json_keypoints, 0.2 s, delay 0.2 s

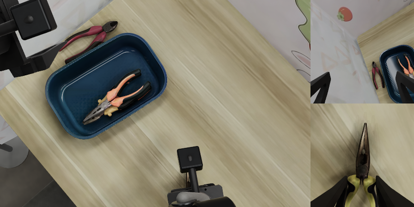R 284 -93 40, 8 13 -99, 85 -53 -1, 38. L 279 255 371, 79 2 -61, -30 -85 -43, 89. Camera 218 -56 1017, 14 16 -98, 75 -66 0
{"right": {"points": [274.6, -108.8, 158.5, 259.3, -77.3, 40.1, 308.6, -108.0, 39.8]}, "left": {"points": [183.8, 252.3, 443.6, 262.5, 208.2, 347.5, 295.6, 301.4, 394.0]}}

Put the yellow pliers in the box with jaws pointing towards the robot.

{"right": {"points": [288.8, -59.9, 222.7, 284.5, -38.9, 104.2, 304.1, -43.1, 104.4]}}
